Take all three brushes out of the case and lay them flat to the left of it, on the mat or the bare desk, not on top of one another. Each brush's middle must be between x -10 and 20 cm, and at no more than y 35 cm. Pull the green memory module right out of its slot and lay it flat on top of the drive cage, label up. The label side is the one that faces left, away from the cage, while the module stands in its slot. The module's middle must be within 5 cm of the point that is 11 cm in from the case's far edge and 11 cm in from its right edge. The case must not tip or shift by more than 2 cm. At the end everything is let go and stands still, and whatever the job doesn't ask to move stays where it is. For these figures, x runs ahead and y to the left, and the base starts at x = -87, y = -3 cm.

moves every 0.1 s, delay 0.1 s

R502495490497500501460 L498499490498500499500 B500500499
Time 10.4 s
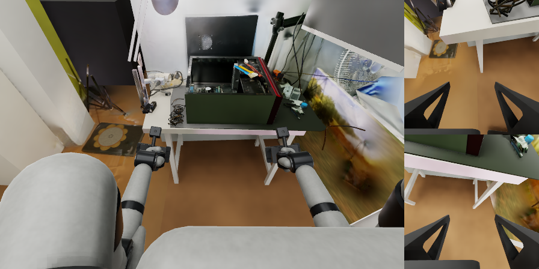C546 R588658379513567573598480501089e577603262 L449659380488568572598519498089e457603264

R503491480494500503460 L497496481497501499500
R505486472493500504471 L495495472495502499500
R508489465491501504492 L492497467494502499500
R506492468492501504500 L494497472495502499500
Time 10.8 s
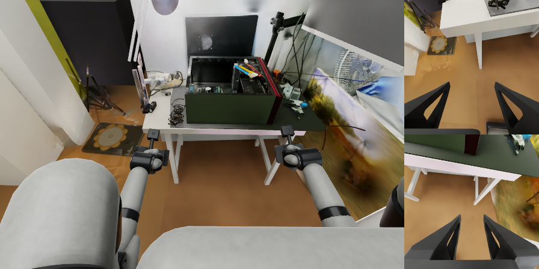C546 R590652372511572568598483502045e580603258 L449658372491572568599517496089e455604258

R504491470492500504500 L495498472495502498500
R505488467491500505500 L495496469494502498500e493502477
R506488470492500504500 L494495471495501499500e494502479
R505489470492500504500 L496496471495501499500
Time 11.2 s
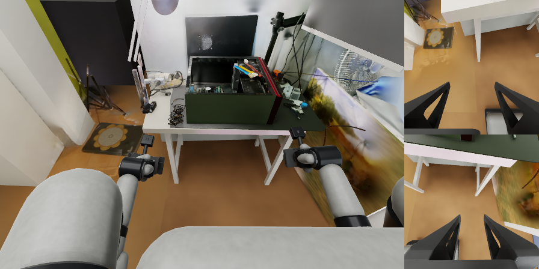C546 R593646361508580560599488502045e584603252 L446656360494578563599513493089e451605249

R503488466490500505500 L496496469494502498500
R505488469491500504500 L495496472494502499500
R504485472492500504500 L495496470494502499500
R503482470491500505500 L497495466494503498500
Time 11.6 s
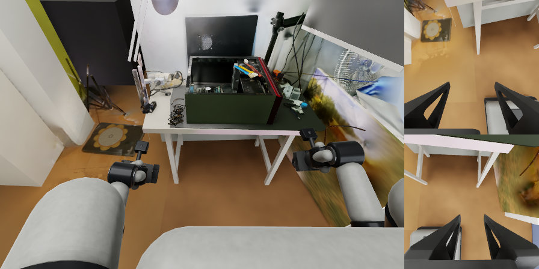C546 R595640348504587548600494503045e588602248 L444654347497583555599510490089e448604240

R502484477493500504500 L496496472495502499500
R501486485495500503500 L498498471494502498500
R503485488496500501500 L498495468494503497500
R507488490 L496495473495502499500
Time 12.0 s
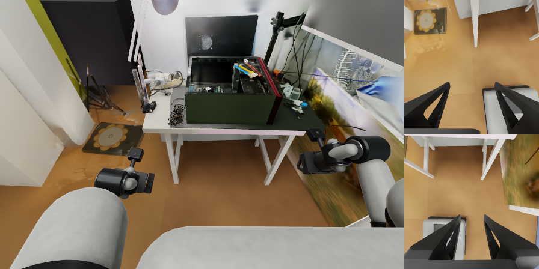C546 R594634341498591542600501504045e592599246 L442653336500587550599507488089e445603233

R505486494 L498497471495502499500
R503485493 L498495467494503497500
R502484494 L496494472495502498500e488475482
R501484495 L498493473495502499500e488470483
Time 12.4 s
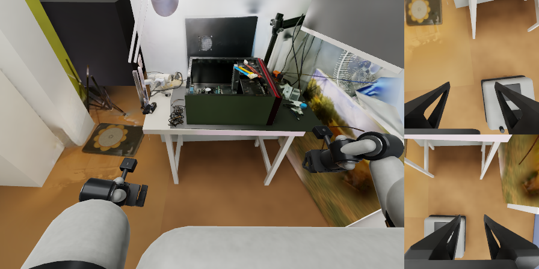C546 R596629339498591542600500503045e596596246 L439653324503590543599503486089e442600224

R500482495 L497491468494502499500
R499484496 L494492472494502500500
R499482497 L500491477496503498500
R499479497 L500491477496503498500
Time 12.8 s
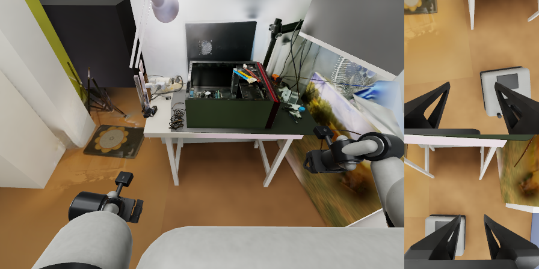C546 R597629337499591542600500504045e598596244 L439658310505593536599501484089e441596215

R499474497 L499493483497501499500
R500473497 L501494495
R500473497 L501494500e495469505
R500473497 L499492503e493469507
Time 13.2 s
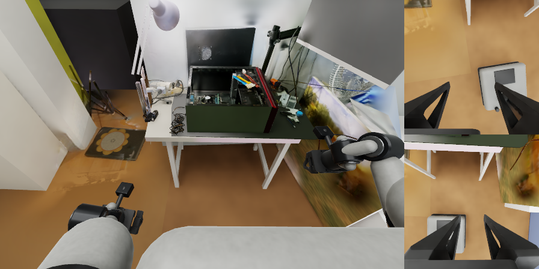C546 R596633341498591542600500504045e596600247 L437670308507594532599498484089e439598216

R500473497 L499492503
R500473497 L499492503
R499473497 L500497503
R500474497
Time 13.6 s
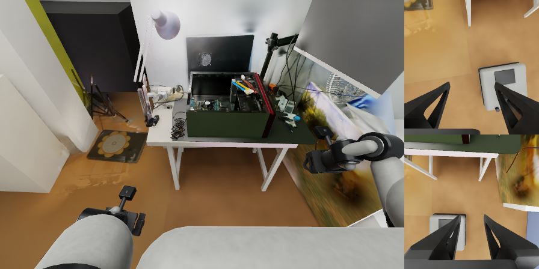C545 R596631343499591542600500504045e596598250 L437676311507594533598498483089e438597221

R500483497
R500485497 L500502500
R500485497 L501506500
R500484497 L501506498
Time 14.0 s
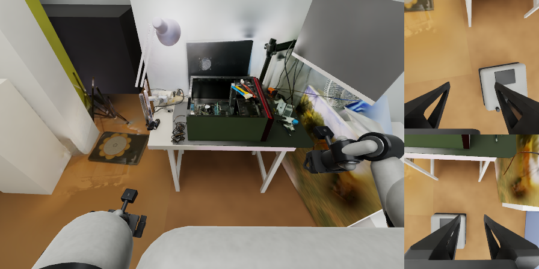C546 R595631340499591542600500503045e595598247 L436682310507594533598499482089e436597221

R499490497
R499492497
R500493497 L501505499
R500491498 L501505497
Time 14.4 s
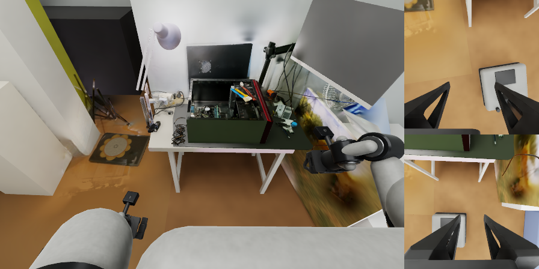C546 R601632343498591542600500505045e602599250 L442686310506594533599499484089e444598222

R500491498 L500503500
R500491498
R500492498
R500494498
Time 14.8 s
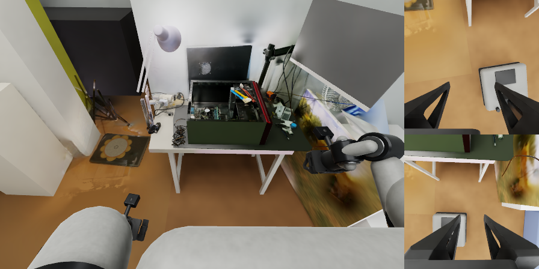C545 R596632341498591542600500504045e597599248 L438690309507594533599499483089e440600223

R500497498
R500499498 L501502499
R500499498
R500499498
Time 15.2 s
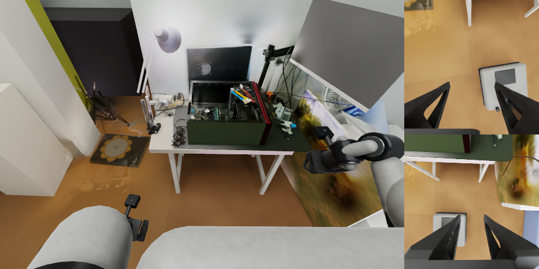C545 R596633341498591542600500504045e597599248 L438691309507594533599499483089e440600223

hold
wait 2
B505502501
B509504502
B513507503
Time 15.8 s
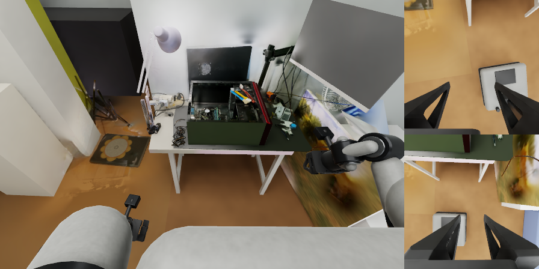C545 R596633341498591541600500504045e597599248 L438691309507594533599499483089e440600223

B516508503
B517509504
B517509504
B517509504
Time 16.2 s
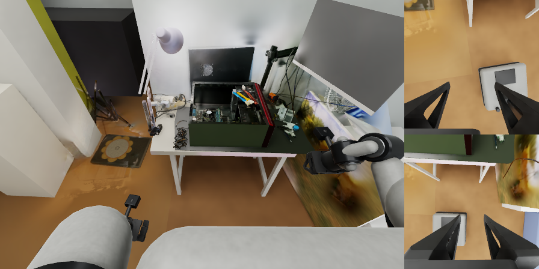C546 R593632343498591541600500506045e595599251 L435691310506594533599499484089e438600224

B517509504
B517509504
B518509504
B518509503
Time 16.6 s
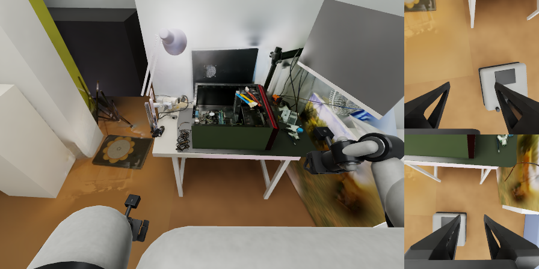C546 R595631342498591541600500504045e596598249 L436690311507594533598499483089e438598225

B518509503
B517509504
B517510504
B517509504
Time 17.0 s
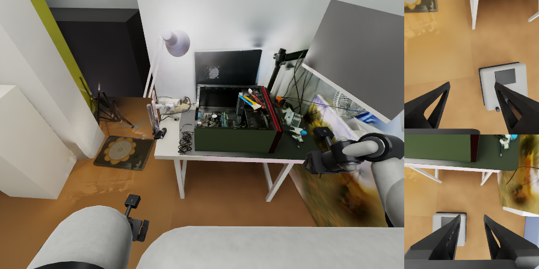C546 R592633341498591541600500504045e593600248 L434692310507594533599499483089e436601224

B517509504
B517509504
B517509504
B517509503
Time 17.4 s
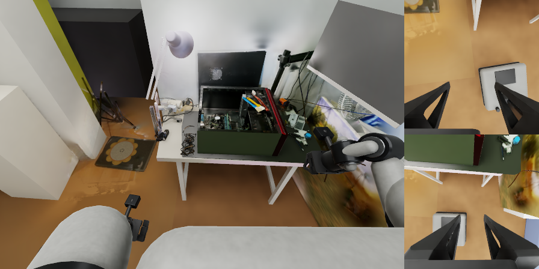C546 R593631342498591541600500504045e594598249 L435690311507594533598499483089e436599225

B517509503
B517509504
B517509504
B517509504
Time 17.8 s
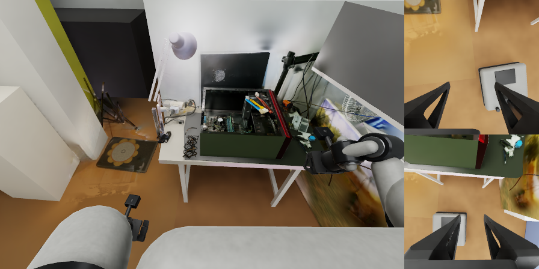C546 R597631343498591541600500504045e597598250 L438690312507594533598499482089e439599226

B517509504
B517509504
B517509504
B518509504
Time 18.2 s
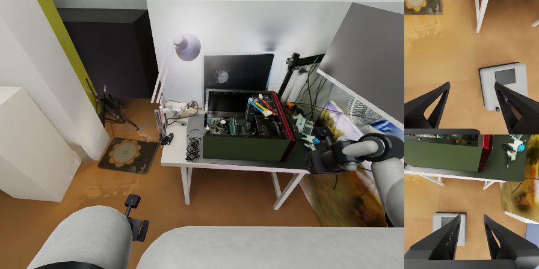C545 R595628345498591541600500505045e597595252 L437687313507594533599499484089e439596227

B518509503
B518510503
B517510503
B517510504
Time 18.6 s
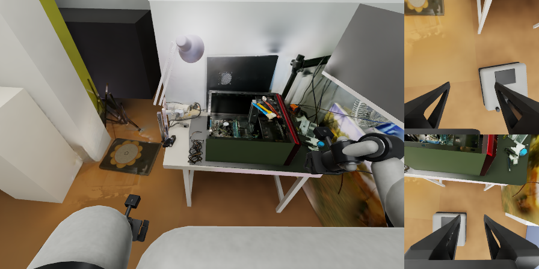C545 R595632340498591541600500504045e595599247 L436691310507594533598499482089e438600224

B517509504
B517509504
B517509504
B517509504
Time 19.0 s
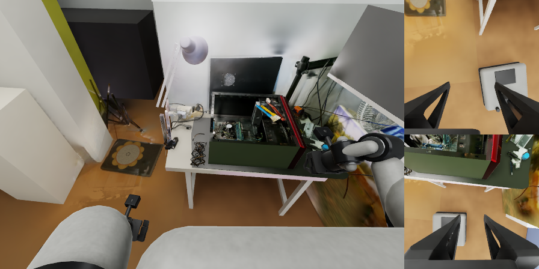C546 R598633340498591541600500504045e599600247 L440692309507594533598499483089e442601223

B517509504
B517509504
B517509504
B518509504
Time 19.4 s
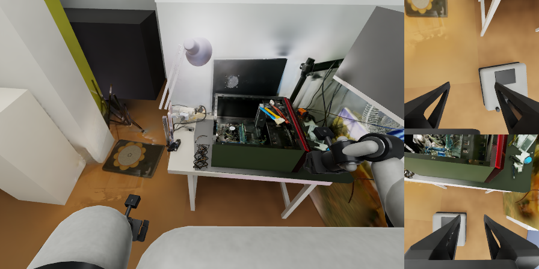C545 R597633340498591541600500504045e597600247 L438692309507594533598499483089e440601223

B518509504
B518509503
B517509503
B517509503
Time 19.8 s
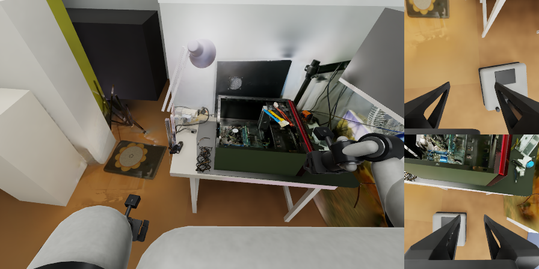C546 R593631340499591541600500503045e593598247 L434690311507594533598499482089e435599224

B517509504
B517509504
B517509504
B517509504
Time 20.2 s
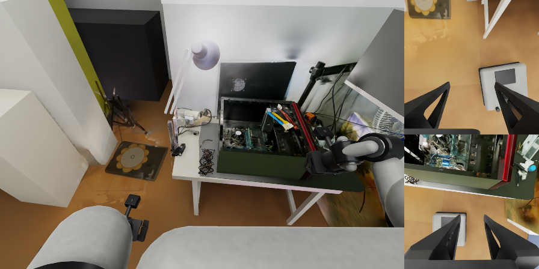C546 R595634340498591541600500504045e596601248 L437693310507594533598499483089e438602223

B517509504
B517509504
B517509504
B517509504
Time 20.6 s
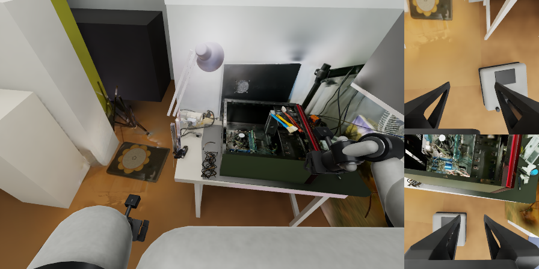C546 R592631341498591541600500505045e593598248 L434690310507594533599499483089e436599223

B518509503
B518509503
B518509504
B517509504
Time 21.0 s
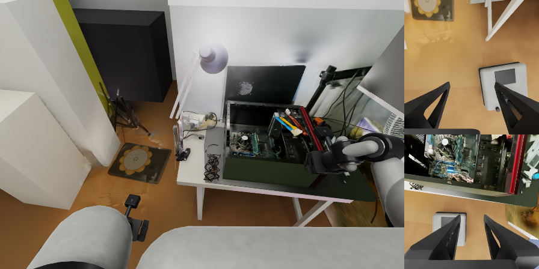C546 R592634337498591541600500504045e592601245 L433693307507594533598499482089e434601221

B517509504
B517509504
B517509504
B517509504
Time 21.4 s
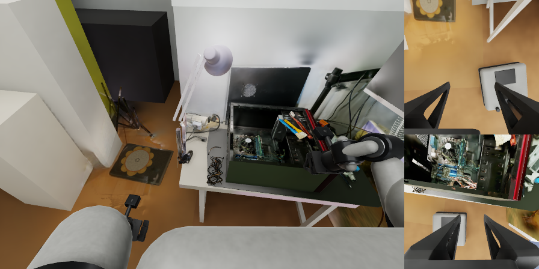C545 R593630340498591541600500504045e595596247 L435688308507594533599499483089e437597222

B517509504
B517509503
B517509504
B518509504
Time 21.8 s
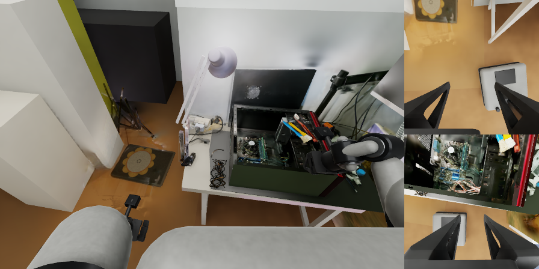C545 R593632342498591541600500504045e593598249 L434690310507594533599499483089e436599224

B518509504
B518509504
B517509504
B517509503
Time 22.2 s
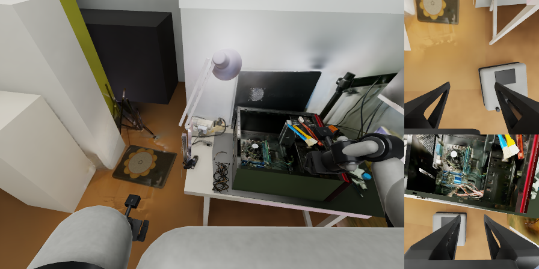C546 R597633343499591541600500503045e597600250 L438692313507594533598499482089e439600227

B517509503
B517509504
B517509504
B517509504
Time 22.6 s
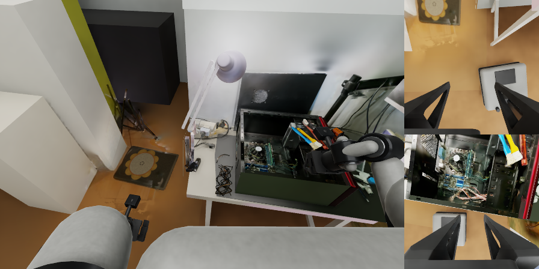C546 R597635341499591541600500503045e597602248 L438694311507594533598499482089e439603225

B517509504
B517509504
B518509504
B518509504
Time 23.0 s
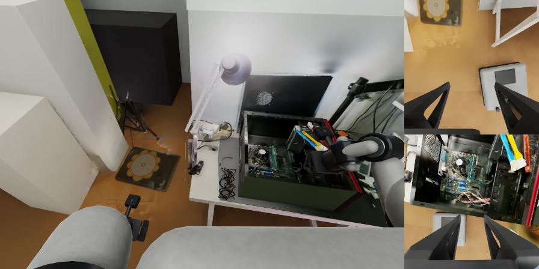C546 R595632340498591541600500504045e596599247 L437691310507594533598499482089e438600223

B518509503
B517509503
B517509503
B517509504
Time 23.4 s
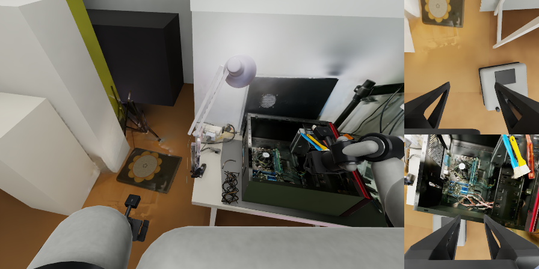C546 R597634342498591541600500504045e597601249 L438693311507594533598499483089e440602225

B517509504
B517509504
B517509504
B518509504
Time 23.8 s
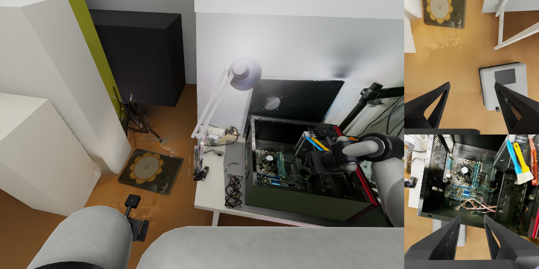C546 R595635342498591541600500504045e596602250 L437694311507594533599499483089e439603225

B518509504
B518509504
B517509504
B517509504
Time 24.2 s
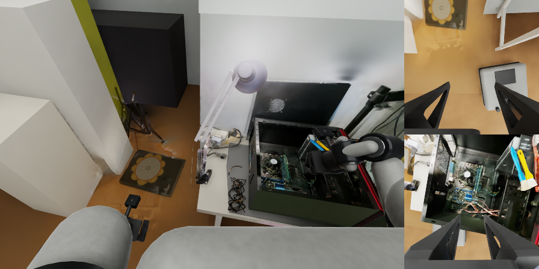C546 R601629339499591541600500503045e601596246 L442688309507594533598499482089e443596223

B517509503
B517509503
B517509504
B518509504
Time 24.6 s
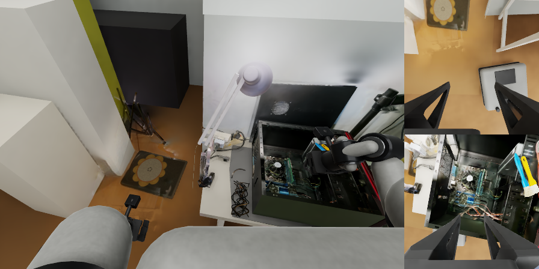C546 R594633339499591541600500502045e593599247 L435691312508594533598499481089e435600225

B518509504
B518509504
B517509504
B517509504
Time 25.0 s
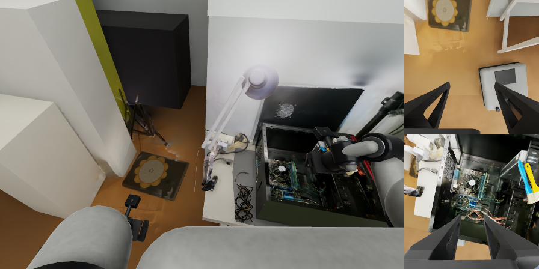C546 R598630340499591541600500503045e598596247 L440689310507594533598499482089e441597224

B517509504
B517509503
B517509503
B518509504
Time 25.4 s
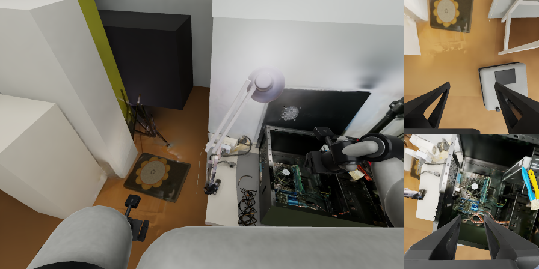C545 R596631344498591541600500504045e596598252 L437690314507594533598499483089e439599227

B518509504
B518509504
B517509504
B517509504
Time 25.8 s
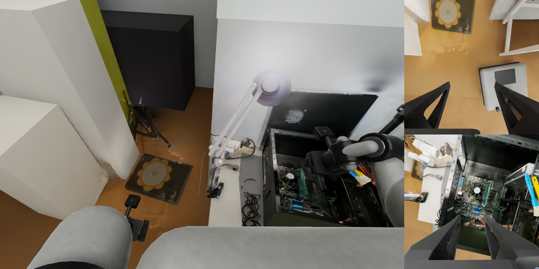C546 R594632340498591541600500505045e595599248 L436691309507594533599499483089e438600222

B517509504
B517509504
B517509503
B518509503
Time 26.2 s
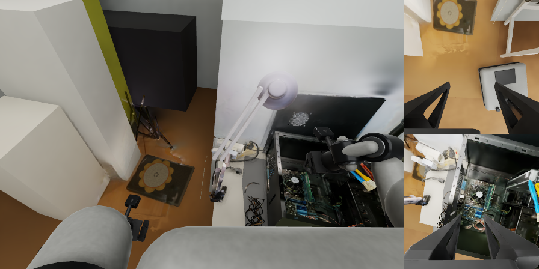C546 R593632342498591541600500505045e594599250 L434691310507594533599499484089e437599224

B518509504
B518509504
B517509504
B517509504
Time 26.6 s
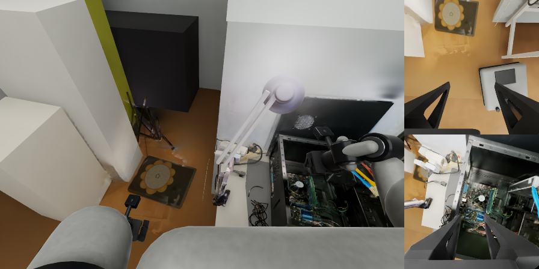C546 R595633340499591541600500503045e595599248 L436692311507594533598499482089e437600224

B517509504
B517509504
B518509503
B513507502
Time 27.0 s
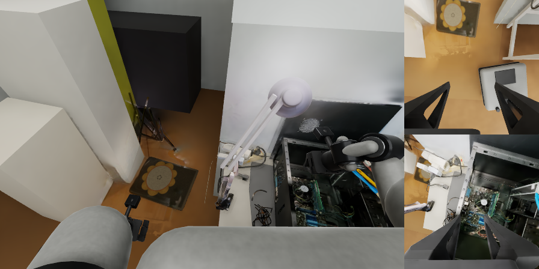C546 R597629339498591541600500504045e597596247 L438688308507594533599499483089e440597222

B509504501
hold
hold
hold
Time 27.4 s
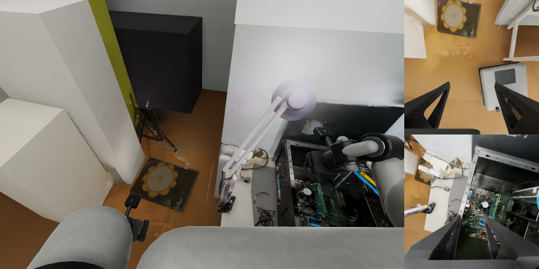C546 R596632338499591541600500503046e597599246 L438691308507594533598499482089e439600222

hold
R510501499500499500486
R520502498501497500486
R532504497501496500493
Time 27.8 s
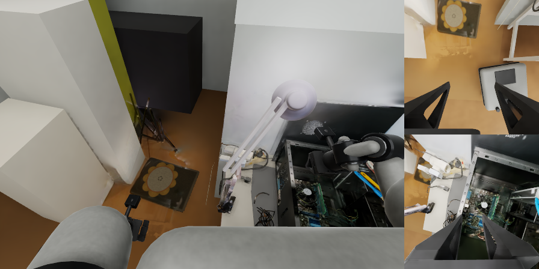C546 R600632339498590543600499506030e601595244 L438691308507594533598499482089e439600222

R536508494499496500500
R530507494499497499500
R530507495500496499500
R533508495500495501500
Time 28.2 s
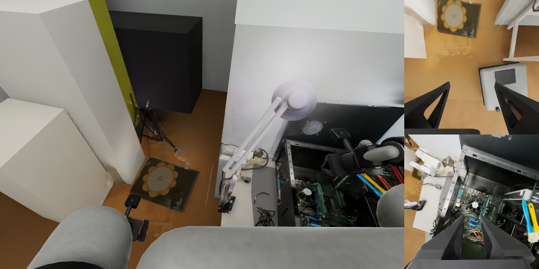C546 R611633338496590543599500511031e611585239 L438691308507594533598499482089e439600222

R534507494499497499500
R531507495500496499500
R532507495501495501500
R533507494500497500500
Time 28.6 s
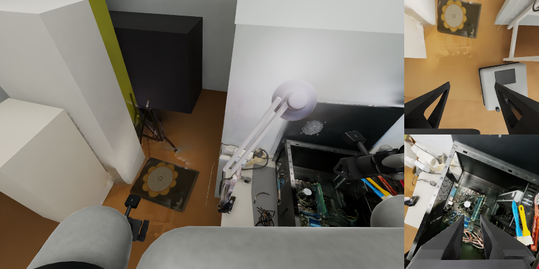C546 R623635337492589544599500517031e617577236 L438691308507594533598499482089e439600222

R530508494499496500500
R532507495500495500500
R533505495500497499500
R530506495500496500500
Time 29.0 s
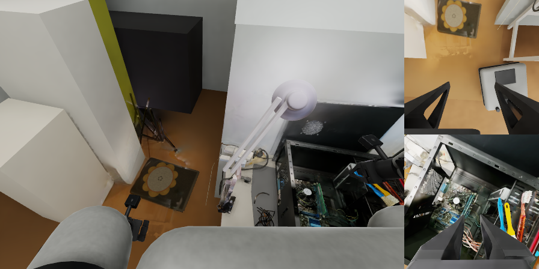C546 R636637335490589544597499522031e619572235 L438691308507594533598499482089e439600222

R533506495501495501500
R532505495500497500500
R529505496500496500500
R526506497500495500500
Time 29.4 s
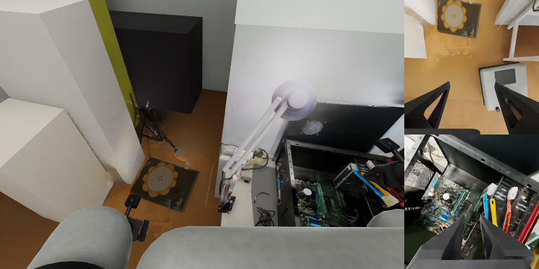C546 R649640333487589544596500528031e621569236 L438691308507594533598499482089e439600222

R527505496500497500500
R515499501
R510501501
R508506500501498500500
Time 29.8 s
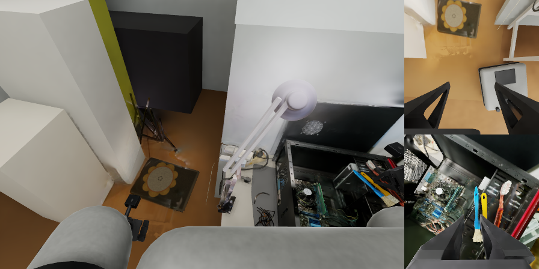C546 R657642332486589544595500532031e622567239 L438691308507594533598499482089e439600222

R510509498
R507505500
R504501503
R502502503
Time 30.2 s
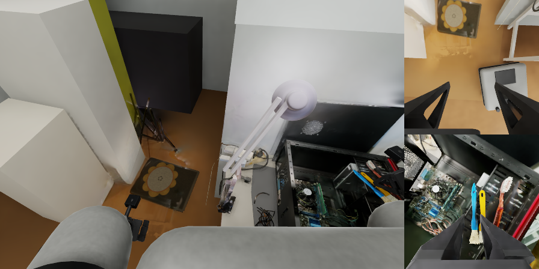C546 R659646331485589544595500532031e622566241 L438691308507594533598499482089e439600222

R502506500
R502507499
R503507500
R503503501
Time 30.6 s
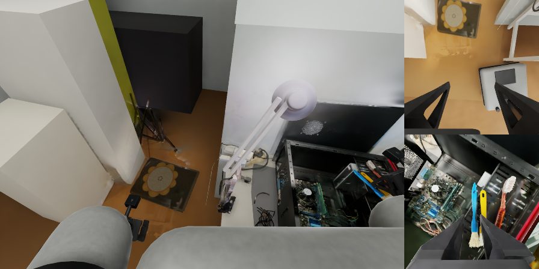C546 R659649331484589543594501533031e622566242 L438691308507594533598499482089e439600222

R502499502
R502498502
R502499501
R502498501
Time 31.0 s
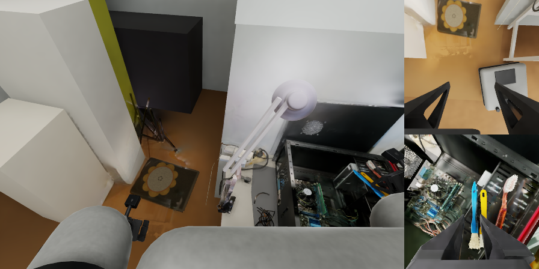C546 R659649331484589543594501533031e622566243 L438691308507594533598499482089e439600222

R502499500
hold
R503505502500499500490
R503509504500499500490
R501505506500500500495
